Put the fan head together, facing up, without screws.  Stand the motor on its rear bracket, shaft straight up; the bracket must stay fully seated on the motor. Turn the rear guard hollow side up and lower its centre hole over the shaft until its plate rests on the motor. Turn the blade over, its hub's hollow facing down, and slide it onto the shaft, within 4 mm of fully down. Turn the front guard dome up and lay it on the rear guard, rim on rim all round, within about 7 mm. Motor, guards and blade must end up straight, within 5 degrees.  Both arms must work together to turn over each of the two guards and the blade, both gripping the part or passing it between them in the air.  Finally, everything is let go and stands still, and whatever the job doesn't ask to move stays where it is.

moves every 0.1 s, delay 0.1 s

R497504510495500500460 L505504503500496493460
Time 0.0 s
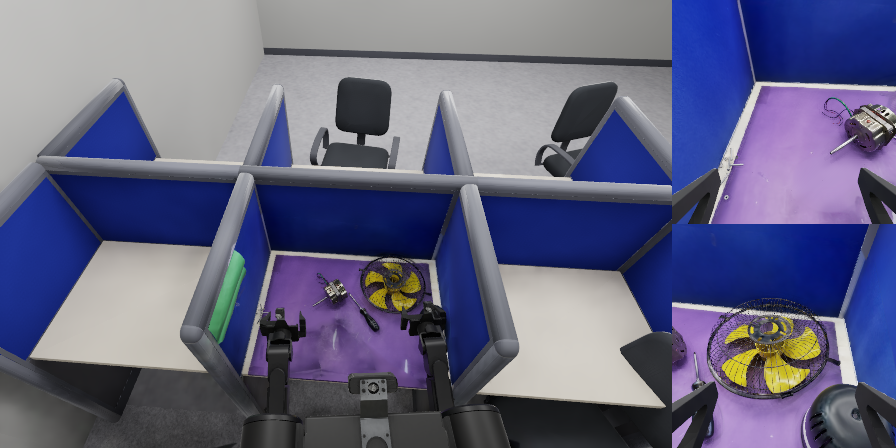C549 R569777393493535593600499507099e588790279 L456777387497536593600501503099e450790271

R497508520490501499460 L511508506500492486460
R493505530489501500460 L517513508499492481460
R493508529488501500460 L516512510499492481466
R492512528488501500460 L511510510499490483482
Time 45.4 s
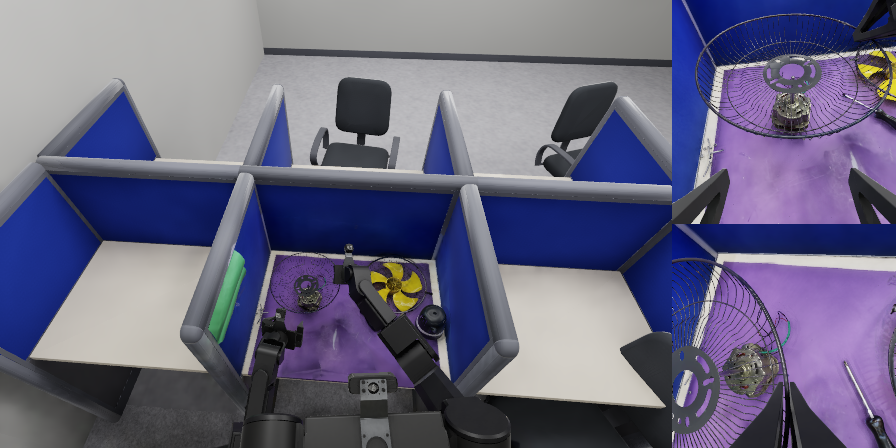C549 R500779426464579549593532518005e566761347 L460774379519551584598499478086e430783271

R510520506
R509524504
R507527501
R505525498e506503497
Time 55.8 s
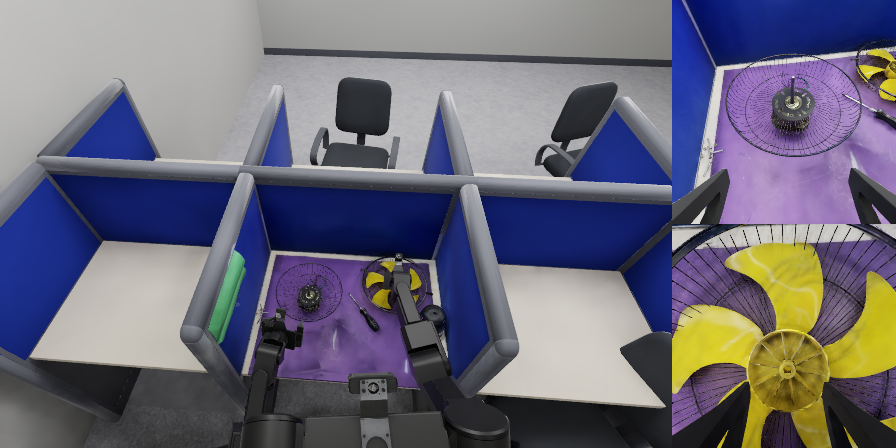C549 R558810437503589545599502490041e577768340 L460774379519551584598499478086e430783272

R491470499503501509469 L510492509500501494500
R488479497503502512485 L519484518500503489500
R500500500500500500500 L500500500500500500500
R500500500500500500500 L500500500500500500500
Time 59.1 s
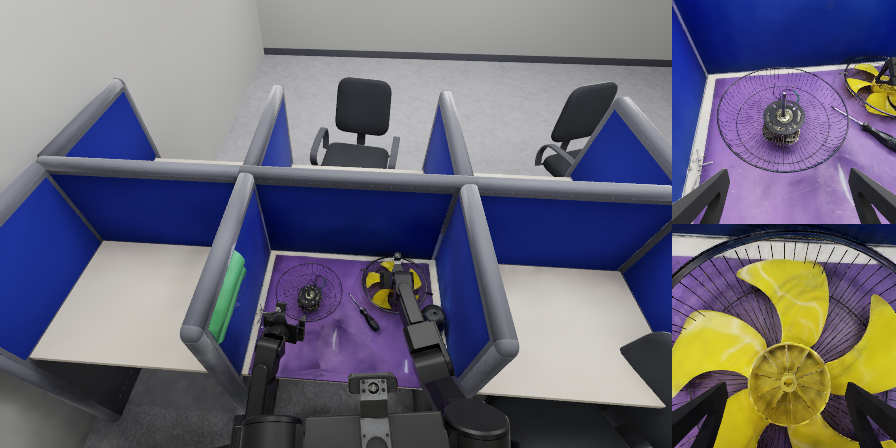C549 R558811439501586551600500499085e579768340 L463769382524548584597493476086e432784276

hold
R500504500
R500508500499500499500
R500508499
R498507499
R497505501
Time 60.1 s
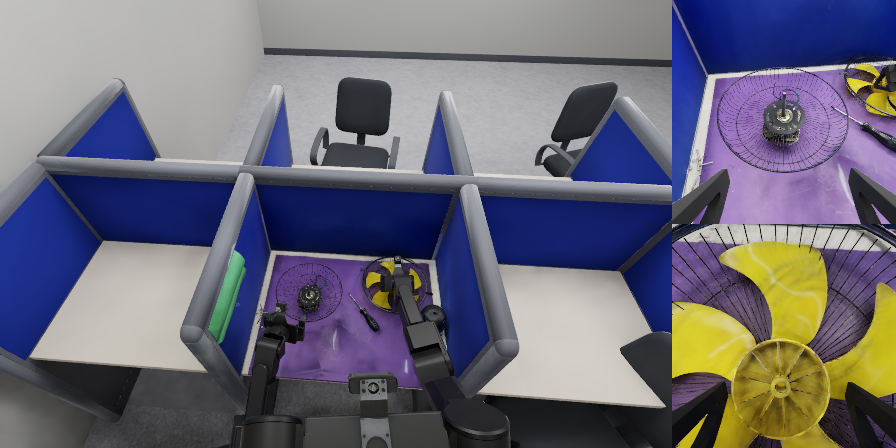C549 R559816439503587550600498498085e579767340 L463769382524548584597493476086e432784276

R495503501500499500460
R494499502500499501460
R494497502500499501460
R494497502500500501460
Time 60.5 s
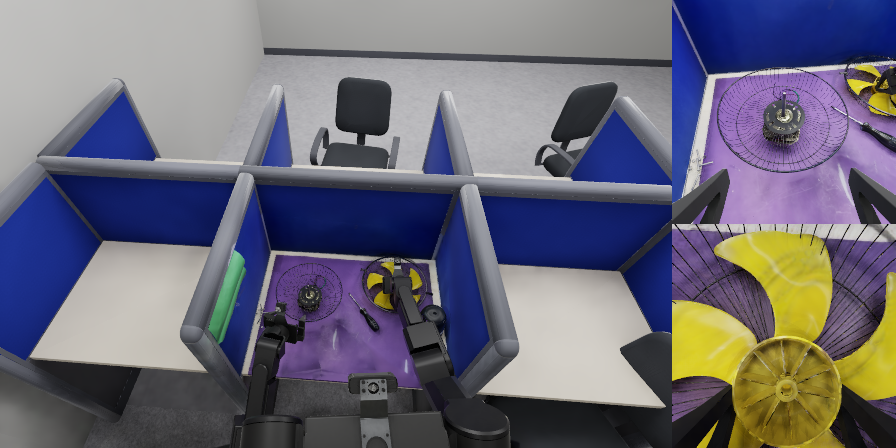C549 R560818438503587549600497499068e579767340 L463769382524548584597493476086e432784276

R494497502501500501460
R494497502501499501460
R497497502
R498497502
R498497502
R499497502
R499498501
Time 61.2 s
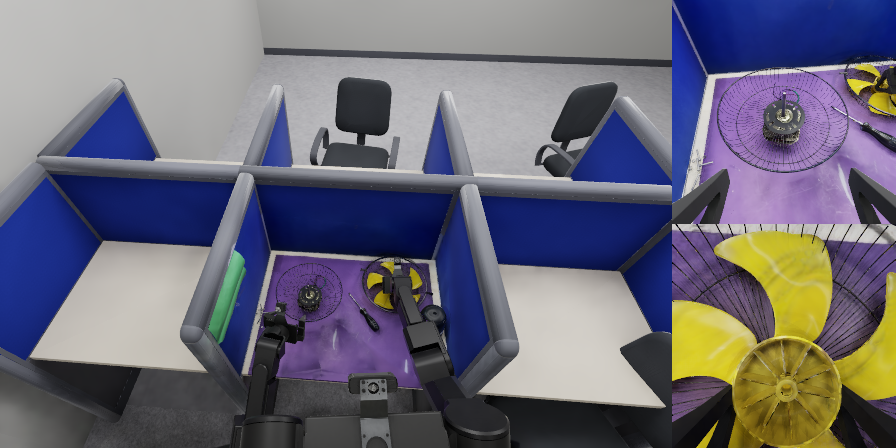C549 R560818438503587550600497499068e579767340 L463769382524548584597493476086e432784276

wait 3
R500485500
R500470500
R499468504
R497470502503500502490
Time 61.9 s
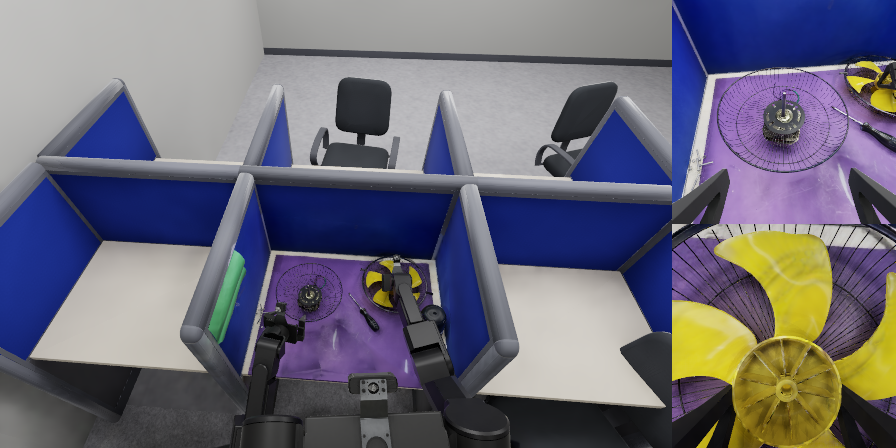C549 R558812438501588548600499500068e579767340 L463769382524548584597493476086e432784276

R498471498501501504490
R494471499503501508490 L510493509500502494500
R493477497503502511490 L520486518500503488500
R494486496502502510490 L519483521501503489500
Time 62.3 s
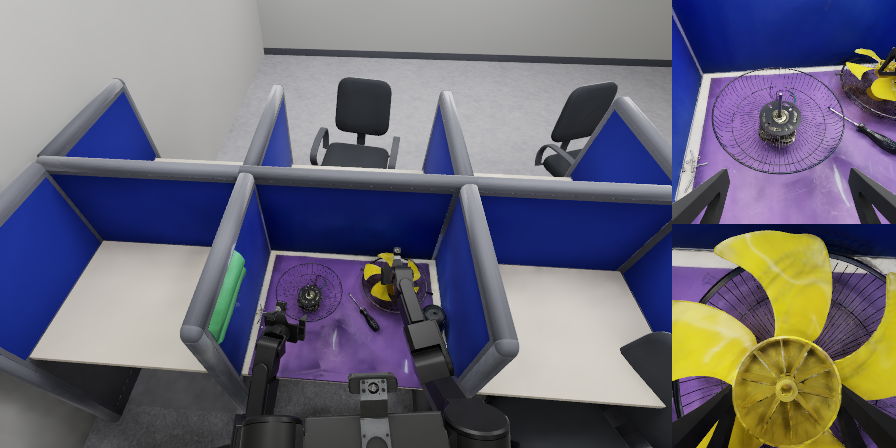C549 R555801438495587549600506500068e579768340 L465768384527547584596489475086e433784278

R489492494501502512490 L521483520501504489500
R486494491500502515490 L522486521500504487500
R486494493500501512490 L521487519500503489500
R480491493501501514490 L522486519500504488500
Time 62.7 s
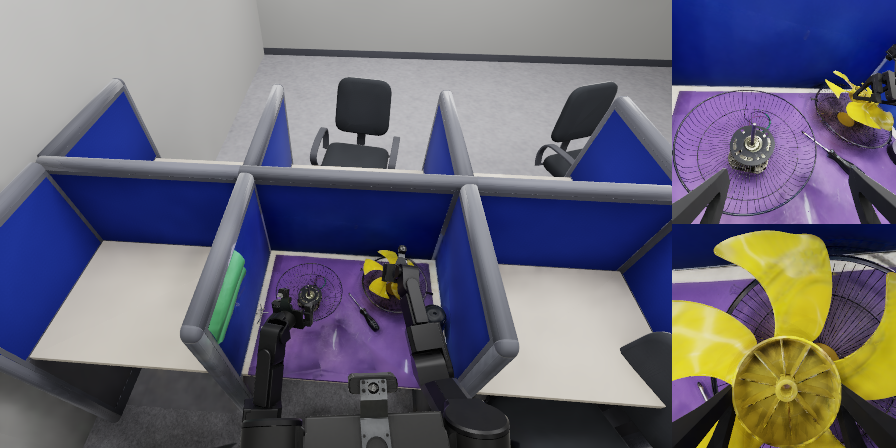C549 R553796437483585550598522496068e579769338 L472762392538540583592473471086e439786288

R476488492501502519490 L525486520500505485500
R475487490501502520490 L524488522500505483500
R476488490501502520490 L523490518500505482500
R477487491501503520490e493509490 L517497514499504484500
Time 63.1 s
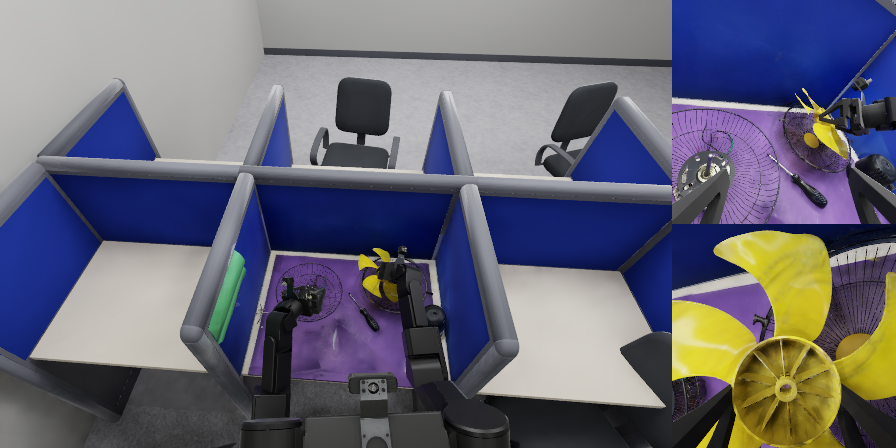C549 R545791435464578551589545494068e575772335 L482757400552529580581454464086e445786297

R478487491501503519490e494508490 L516497512500505483500
R481487491502501516490 L514497513500504483500
R477486491502502519490 L513498513499504482500
R477486491501502520490 L515498513499505482500
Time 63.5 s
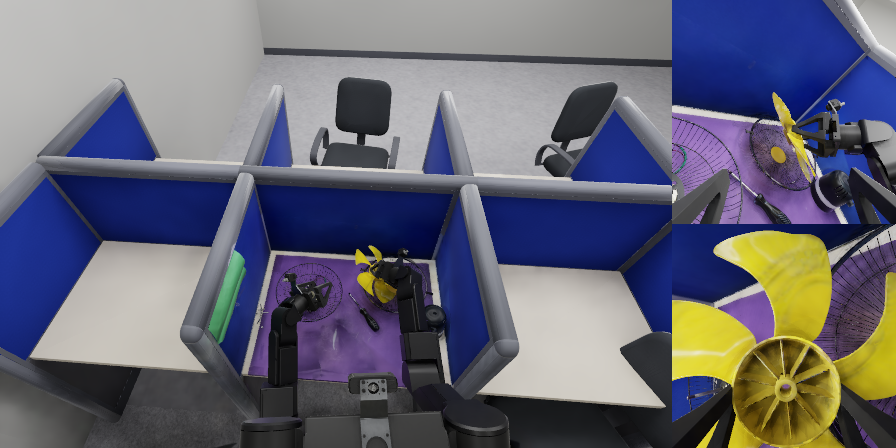C549 R537785432445566552573567492068e572774332 L489755404563514576565437458086e452787300

R478486490500501520490e492507491 L514498513499504483500
R483485492499500520490e499504494 L515498513499504483500
R488486492499498516490 L515498513500504484500e506497510
R488484493499498518490 L516499514499503487500e502496512
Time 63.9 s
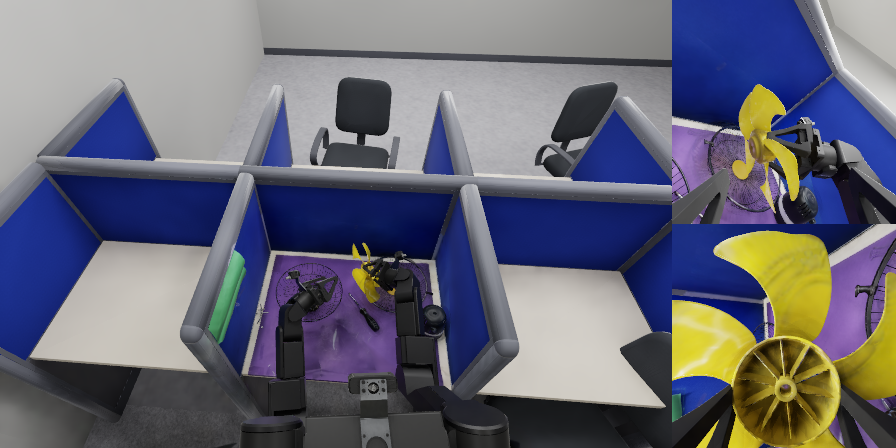C549 R528778429429548551551586490068e567776330 L495754409569496572544423454086e458787303

R488482494498498519490 L519501513499503492500
R484481494498497519490e499501499 L521499514500503495500
R485481495499497520490e504501499 L524498515500502497500
R490486494499497515490 L517497509e497495513
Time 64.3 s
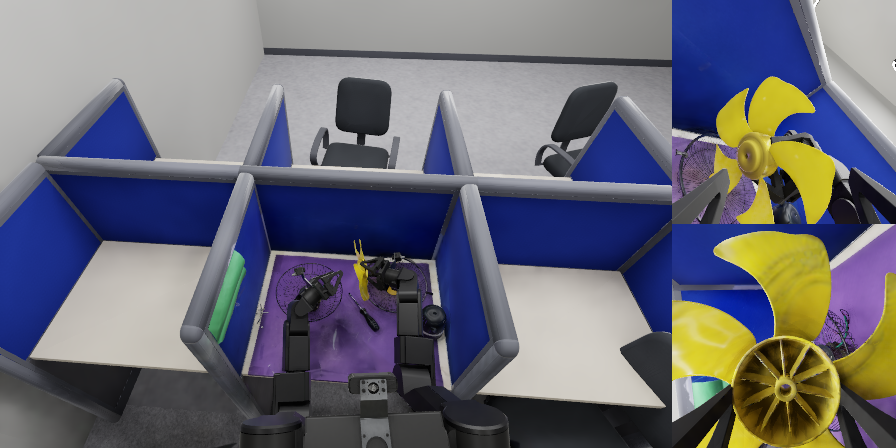C549 R522769426415527546524596488068e565777329 L501754414570489571534419453086e460786307

R494487495497498516490 L507498503e489496507
R492484496497497519490
R485482495498496520490e498501499 L494501501
R488489498499498512490e508500500 L496499501
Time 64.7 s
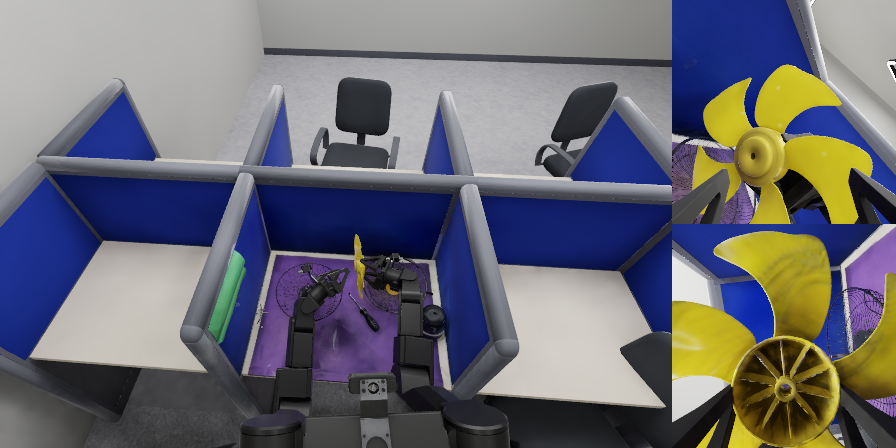C549 R519761425409506542499599486068e563777329 L506753415571487569533419452086e459784309

R493499497498498506490 L497499501
R499498497497498509490 L497499501e486497503
R498496498497499511490 Le486497503
R497498498498499507490e508501498
